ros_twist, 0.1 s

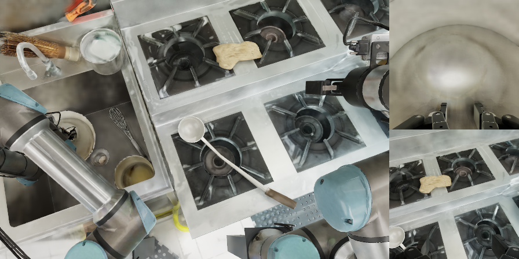R 376 -323 772, 50 1 -86, 1 -100 0, 88. L 499 582 46, 12 5 -99, 40 -91 0, 40. Camera 75 -3 1318, 35 -2 -94, -3 -100 1

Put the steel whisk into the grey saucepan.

right_twist: {linear: {x: 0.000, y: 0.000, z: 0.000}, angular: {x: 0.00, y: 0.00, z: 0.00}}
right_gripper: {position: 0.088}
left_twist: {linear: {x: 0.000, y: 0.001, z: 0.051}, angular: {x: 0.00, y: 0.00, z: 0.00}}
left_gripper: {position: 0.039}
